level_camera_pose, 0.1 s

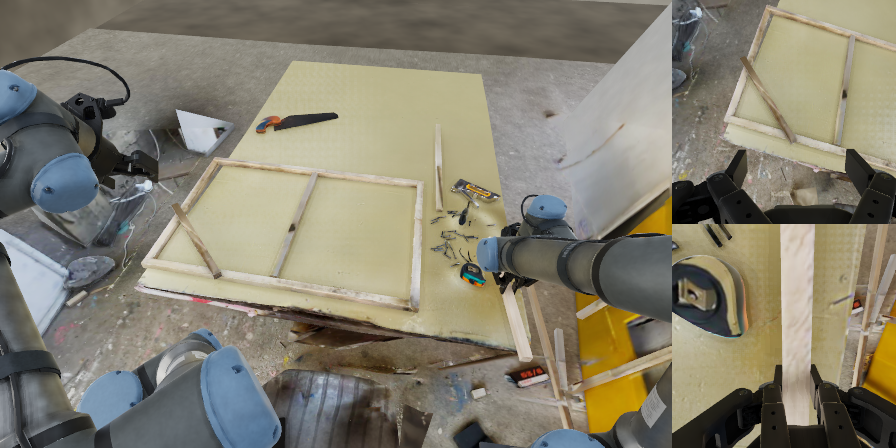R 491 902 601, 1 100 -6, 100 -1 -10, 25. L -418 507 603, 6 87 49, 99 -12 8, 87. Camera 935, 0 72 69, 100 0 0
R623726400501600494600499490025 L396627401506587549599488508087

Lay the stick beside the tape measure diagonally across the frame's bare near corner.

R623722401501600494600499490000 L396627401506587549599488508088
